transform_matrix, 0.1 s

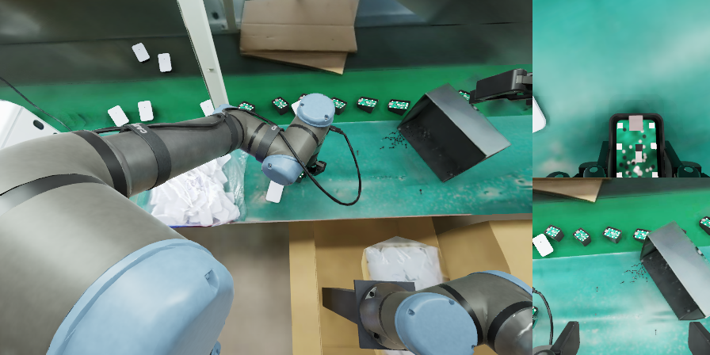R 366 -370 417, 46 -1 -89, -2 -100 0, 87. L 393 -75 34, 0 0 -100, -34 -94 0, 42. Camera 75 1 765, 37 3 -93, 3 -100 -2
right matrix: 0.887 -0.020 0.461 0.366 -0.016 -1.000 -0.012 -0.370 0.461 0.003 -0.887 0.417; gripper: 0.087
left matrix: 0.942 -0.336 0.003 0.393 -0.336 -0.942 0.003 -0.075 0.002 -0.004 -1.000 0.034; gripper: 0.042

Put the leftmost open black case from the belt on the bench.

right gripper: 0.088
left matrix: 0.941 -0.337 0.002 0.393 -0.337 -0.941 0.005 -0.075 0.000 -0.005 -1.000 0.030; gripper: 0.008
